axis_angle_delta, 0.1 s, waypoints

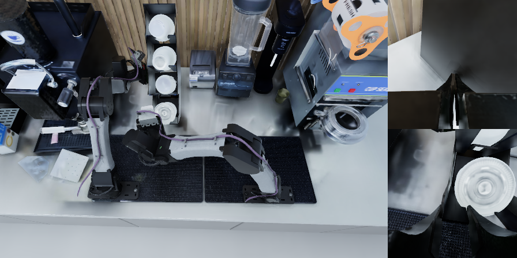R 240 156 150, 96 15 -25, 17 -98 8, 35. L 571 201 66, 62 -74 -24, -67 -67 32, 0. Camera -200 -10 892, 49 1 -87, 3 -100 1

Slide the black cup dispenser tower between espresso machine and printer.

right position: -0.3 0.0 0.2; rotation: 0.69 0.52 0.49 4.4; gripper: 0.0
left position: -0.8 -0.4 0.0; rotation: -0.40 0.26 -0.88 3.6
